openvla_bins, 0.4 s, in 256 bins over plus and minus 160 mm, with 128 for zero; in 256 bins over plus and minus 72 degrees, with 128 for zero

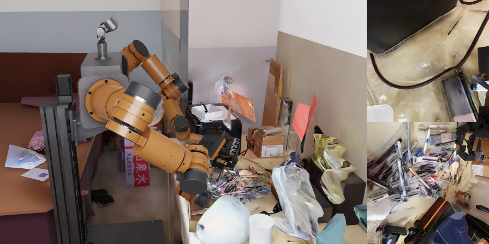R 183 141 1834, 49 54 68, -81 57 13, 24, tips -97 -80 142, -87 -102 145, -62 -118 142, -37 -90 42, -19 -109 33. L 250 251 2091, 8 86 50, 97 -19 17, 0, tips -101 86 136, -84 91 123, -43 76 100, -37 90 42, -18 109 35. Camera 984, 0 -94 -34

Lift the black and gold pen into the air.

128 128 128 128 128 128 40 128 128 128 128 128 128 128 128 128 128 128 128 128 128 128 128 126 127 131 127 126 39 130 124 133 123 140 145 113 161 161 128 128 128 128 128 128
